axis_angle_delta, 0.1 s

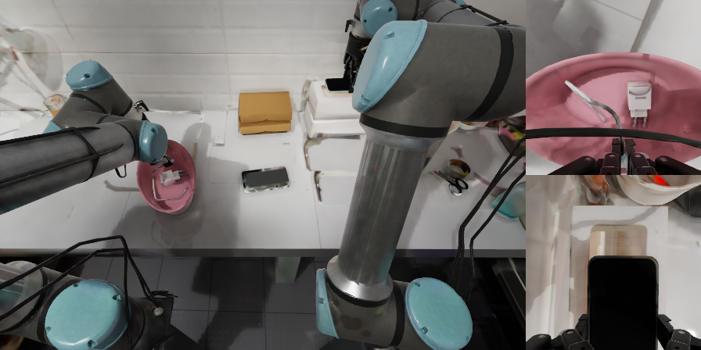R 702 -290 189, 0 0 -100, -100 -6 0, 72. L 420 274 130, 9 -25 -96, 94 35 0, 8. Camera -109 1 755, 61 0 -79, -1 -100 0

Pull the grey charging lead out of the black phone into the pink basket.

right position: 0.0 0.0 0.0; rotation: -0.21 -0.95 0.23 0.1; gripper: 3.1
left position: -1.2 0.3 -8.3; rotation: 0.11 0.89 -0.43 0.2; gripper: 0.0
